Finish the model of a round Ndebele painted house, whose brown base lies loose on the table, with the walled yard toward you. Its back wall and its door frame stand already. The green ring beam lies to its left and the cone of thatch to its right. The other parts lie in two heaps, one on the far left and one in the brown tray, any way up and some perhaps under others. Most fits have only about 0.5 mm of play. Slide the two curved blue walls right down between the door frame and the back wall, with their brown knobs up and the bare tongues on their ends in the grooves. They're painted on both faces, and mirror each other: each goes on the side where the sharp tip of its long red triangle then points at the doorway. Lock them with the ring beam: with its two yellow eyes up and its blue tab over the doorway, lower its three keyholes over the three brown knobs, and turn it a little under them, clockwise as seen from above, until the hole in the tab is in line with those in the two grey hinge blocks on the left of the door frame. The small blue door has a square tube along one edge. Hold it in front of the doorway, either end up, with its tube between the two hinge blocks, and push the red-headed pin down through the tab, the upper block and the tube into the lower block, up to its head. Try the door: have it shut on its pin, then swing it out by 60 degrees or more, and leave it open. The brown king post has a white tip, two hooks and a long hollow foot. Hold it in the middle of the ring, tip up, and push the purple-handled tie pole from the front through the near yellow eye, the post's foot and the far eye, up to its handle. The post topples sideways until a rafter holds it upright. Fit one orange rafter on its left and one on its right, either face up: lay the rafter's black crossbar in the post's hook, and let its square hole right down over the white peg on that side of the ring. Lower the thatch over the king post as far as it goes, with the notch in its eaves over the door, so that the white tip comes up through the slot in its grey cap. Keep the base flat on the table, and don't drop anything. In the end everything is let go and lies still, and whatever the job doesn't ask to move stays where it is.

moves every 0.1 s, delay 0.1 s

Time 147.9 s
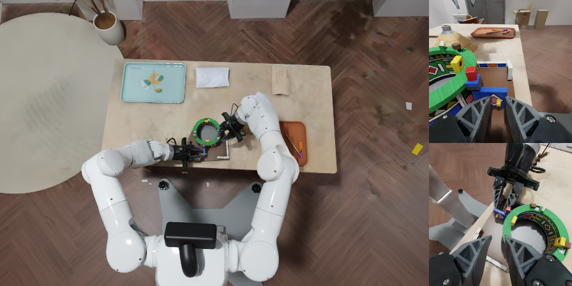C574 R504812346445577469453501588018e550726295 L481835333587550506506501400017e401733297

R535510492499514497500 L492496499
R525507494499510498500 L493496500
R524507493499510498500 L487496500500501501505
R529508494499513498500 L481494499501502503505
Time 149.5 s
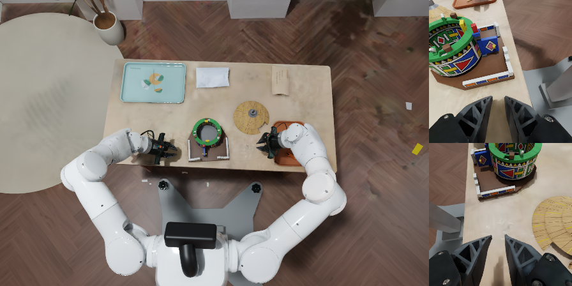C574 R550823338444583508521505598020e583719273 L446832333565576496482510402016e393718291

R524507495499510499500 L472500503504506510500e496493495
R524507495499510499500 L473499504503506509505e495494495
R530508495500513498500 L467499504503507511505
R526508493499511498500 L472499505504505509500
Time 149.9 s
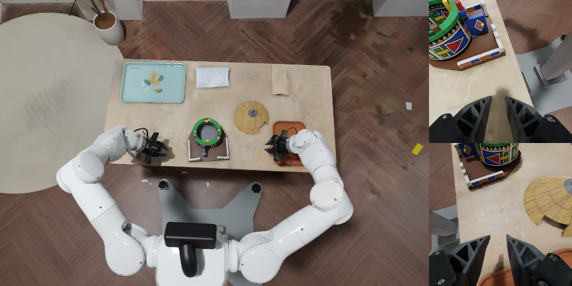C574 R561826337448584518538504592022e588720267 L433832334552585494470511405021e392714290

R524507494499511499500 L472499503504505510500
R529508495500513498500e513508481 L467499502504507512500
R526508494499511498500e511508483 L474499503503506510500
R523506495500511499500 L473499503503506510500
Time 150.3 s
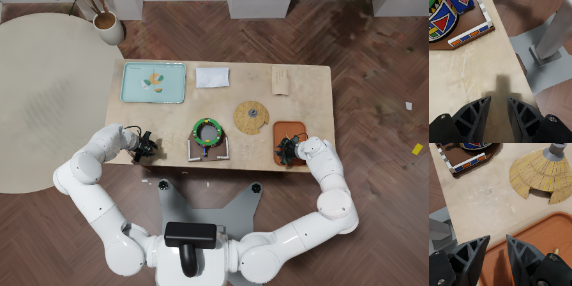C574 R571828335453585524551504586022e592722261 L422832335541591495462512408021e392711288

R528508496500513499500 L467500503504507512500e497494496
R524508494499510499500 L473499503503505509500e496496496
R526508494499510498500 L474499502503505508500
R531509494499513498500 L466499503504507512500
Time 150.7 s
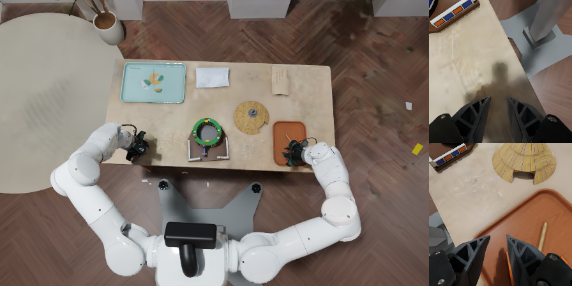C574 R581831334459586531564503577022e595724256 L411832336527596496453510413021e392709287

R527508494499511498500 L472499503503505510500
R524507495500510498500e506508487 L475498503503506509500
R525507496500511499500e506509487 L471499503503507510500
R524507495500511499500 L473499502503505510500
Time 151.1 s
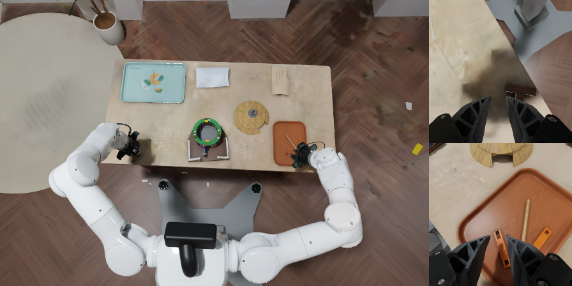C574 R593834331467587537577502564022e597726251 L397832337511599499443506418021e392707286

R514504497500506499500 L485499502502503506500
R510504497499505500500 L489499501501503504500e497499498
R512504498499505499500 L487499502501503505500e497500498
R513505496499505499500 L487499502502502504500
